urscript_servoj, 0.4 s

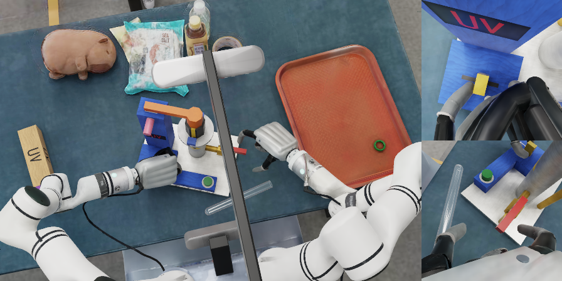R joints 27 -87 2 -94 -78 59 -11, 325 -143 78, -4 66 -75, 95 26 17, 75, tips -1 80 140, -11 145 153, -14 79 83, -30 81 74, -49 81 77. L joints -56 -90 9 -60 127 61 34, 361 90 57, 37 -7 -93, -18 -98 0, 41, tips 6 88 128, 27 124 146, 27 71 84, 38 79 72, 51 86 60. Camera -53 46 1417, 31 -7 -95, -22 -98 0
servoj([0.4728, -1.5131, 0.0359, -1.6476, -1.3542, 1.0326, -0.1843]) # right
rq_move(72) # right
set_thumb([-0.001, 0.080, 0.140]) # right
set_index([-0.011, 0.145, 0.153]) # right
set_middle([-0.014, 0.079, 0.083]) # right
set_ring([-0.030, 0.081, 0.074]) # right
set_little([-0.049, 0.081, 0.077]) # right
servoj([-0.9724, -1.5743, 0.1505, -1.0468, 2.2129, 1.0665, 0.5911]) # left
rq_move(153) # left
set_thumb([0.006, 0.088, 0.128]) # left
set_index([0.027, 0.124, 0.146]) # left
set_middle([0.027, 0.071, 0.084]) # left
set_ring([0.038, 0.079, 0.072]) # left
set_little([0.051, 0.086, 0.060]) # left

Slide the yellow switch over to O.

rq_move(79) # right
set_thumb([-0.001, 0.079, 0.140]) # right
servoj([-0.9824, -1.5751, 0.1319, -1.0974, 2.1959, 1.0237, 0.6264]) # left
rq_move(161) # left
set_index([0.027, 0.125, 0.146]) # left
